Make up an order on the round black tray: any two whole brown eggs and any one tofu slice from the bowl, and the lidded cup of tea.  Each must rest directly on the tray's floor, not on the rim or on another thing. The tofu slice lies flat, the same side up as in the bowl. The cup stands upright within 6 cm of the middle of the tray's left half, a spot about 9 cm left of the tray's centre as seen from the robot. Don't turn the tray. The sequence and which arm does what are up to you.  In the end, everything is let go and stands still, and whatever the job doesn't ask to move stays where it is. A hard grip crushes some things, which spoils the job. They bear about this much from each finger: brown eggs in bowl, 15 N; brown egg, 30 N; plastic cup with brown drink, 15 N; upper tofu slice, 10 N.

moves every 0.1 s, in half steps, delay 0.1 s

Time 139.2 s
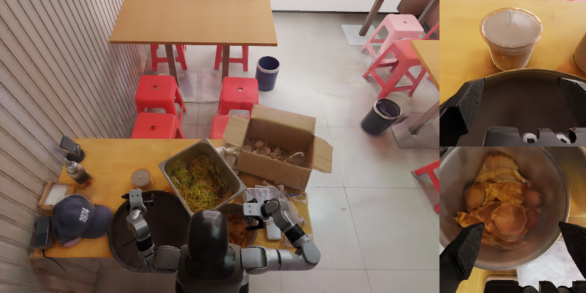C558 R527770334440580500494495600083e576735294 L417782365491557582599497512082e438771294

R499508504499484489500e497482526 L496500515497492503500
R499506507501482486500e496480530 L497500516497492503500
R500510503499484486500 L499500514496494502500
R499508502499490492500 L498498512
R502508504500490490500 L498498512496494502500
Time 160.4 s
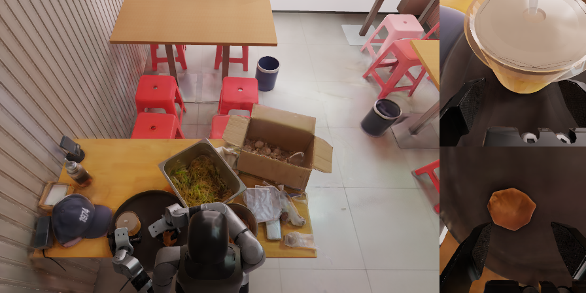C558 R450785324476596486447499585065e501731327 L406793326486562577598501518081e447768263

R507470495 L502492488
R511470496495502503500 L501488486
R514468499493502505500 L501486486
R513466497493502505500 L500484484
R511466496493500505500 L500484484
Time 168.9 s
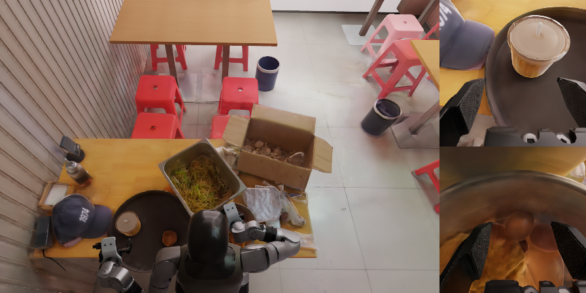C558 R512786343479575563593495536065e566752307 L402777314486561578598500518081e443761256

R499502494
hold
hold
hold
hold
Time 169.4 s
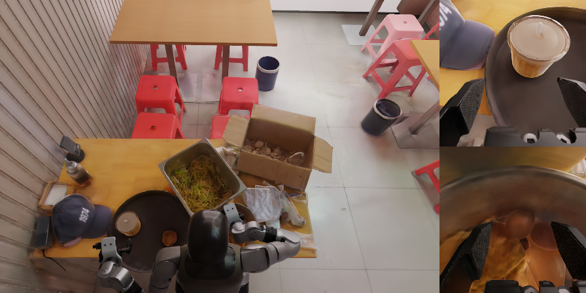C558 R512786343479575562593496536065e566752306 L402777314486561578598500518081e443761256

hold
R500504503500500500479
R499508504500500500479
R499514504500502500487
R499514504
R499512504
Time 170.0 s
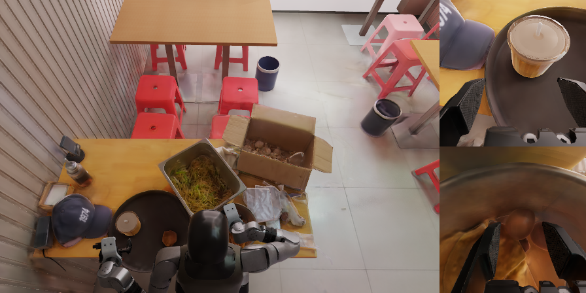C558 R512787343480575563593496536045e566752306 L402777314486561578598500518081e443761256

R498510506
R497512503
R497514503
R499514504
R498512506
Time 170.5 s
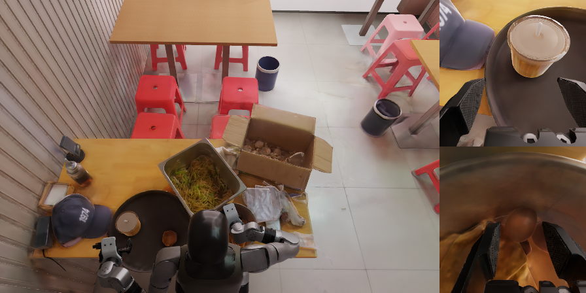C558 R512790344480575563593495536045e566754305 L402777314486561578598500518081e443761256

R499512504
R497512503
R497514503
R497516503
R500516500
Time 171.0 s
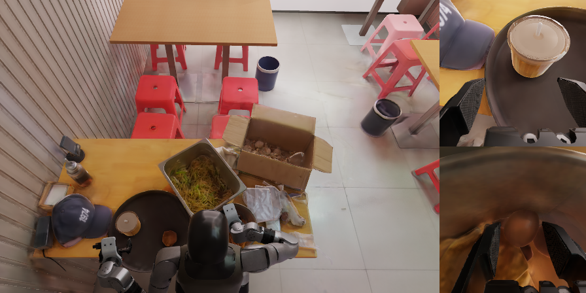C558 R512792345479574564594496535045e565754305 L402777314486561578598500518081e443761256

R500500500500500500500
R500500500
hold
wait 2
R501504498500500500495
R501508496500500500495
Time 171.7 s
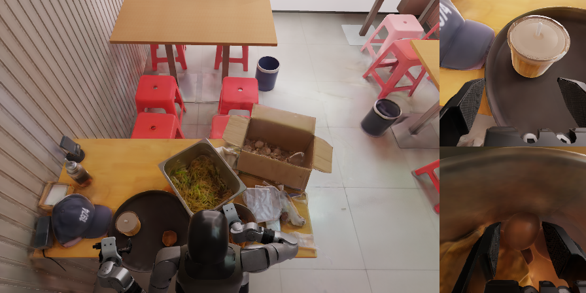C558 R511792345479574564593496535043e565755305 L402777314486561578598500518081e443761256

R501508496500500500492
R500506497500500500492
R498506496497498500492
R498506496497498500495
R499494492496484499495
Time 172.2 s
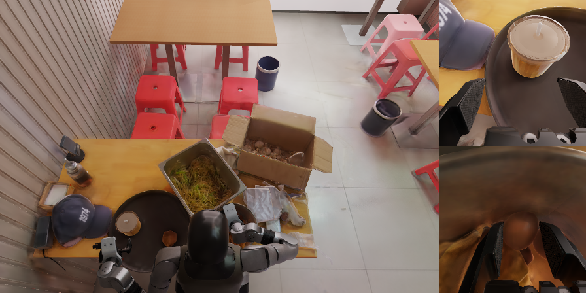C558 R512792346479573565594496535038e566753304 L402777314486561578598500518081e443761256

R499482489494468498506
R500470484494456498500
R493462484496454502500
R491454480496454502500
R489450478496454502500
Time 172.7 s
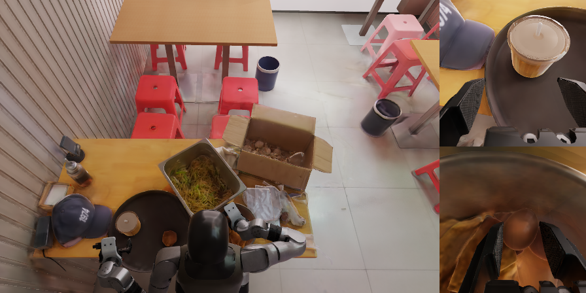C558 R513787343465576554580495560038e571743305 L402777314486561578598500518081e443761256

R491446477496454502500
R492444475495454503500
R493460484496470502500
R494478492497486503500
R494492498
